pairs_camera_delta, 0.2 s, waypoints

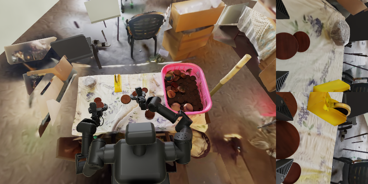R -17 15 1458, -27 -30 92, 94 -29 18, 86. L -356 118 1400, -18 -34 92, 98 -18 12, 107. Camera 1350, 0 -48 -88

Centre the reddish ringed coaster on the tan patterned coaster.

R: position x=-42 y=+39 z=-19 rotation rx=+1.0 ry=-4.0 rz=-8.2 grip=-41 | L: position x=+0 y=+0 z=+0 grip=+1
